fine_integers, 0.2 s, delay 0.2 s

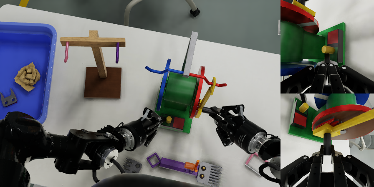R 420 -107 101, 52 66 -54, 70 2 71, 18. L 376 41 49, 66 -50 -56, -67 -5 -74, 0. Camera 78 32 1034, 35 9 -93, 25 -97 0
41973,-10678,10128,15769,22093,14901,1766,37629,4074,4909,-16615,19997,-13464,0

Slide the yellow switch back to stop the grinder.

41780,-10492,10028,15786,22137,14891,0,37572,1470,5106,-16640,20026,-13596,0
